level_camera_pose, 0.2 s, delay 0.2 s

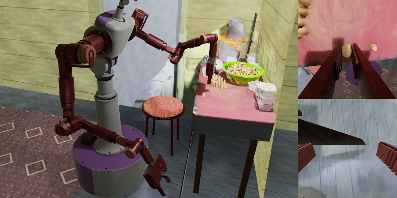R 91 1079 1001, 48 86 -18, -34 -1 -94, 92. L 404 727 1586, 0 100 0, -33 0 -94, 14. Base. Head 47 47. Camera 804, 0 48 88, 100 0 0
R523770500548586482466499406092 L601682647500600500467500406014 B500500500 E500500

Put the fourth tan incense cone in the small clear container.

L601681648500600499467499406011
